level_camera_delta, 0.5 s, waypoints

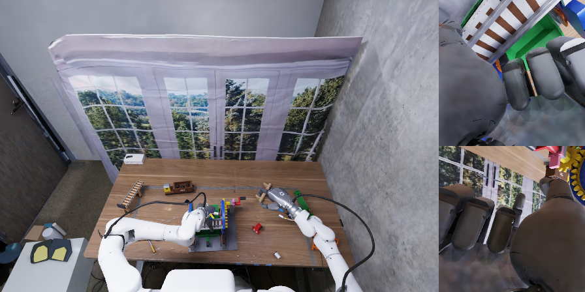R 206 1078 655, -48 81 33, 4 39 -92, 27, tips -72 -143 226, -70 -179 228, -35 -148 128, -15 -150 123, 1 -156 117. L -63 1186 569, -8 97 -23, -5 22 97, 61, tips -64 136 222, -66 211 222, -27 155 120, -5 155 118, 13 161 109. Camera 1312, -1 71 70, 100 1 0

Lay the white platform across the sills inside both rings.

R499500499500500500501t500500500m500500500 L501515499504500501457t500499500i500500500m500500500l500500500
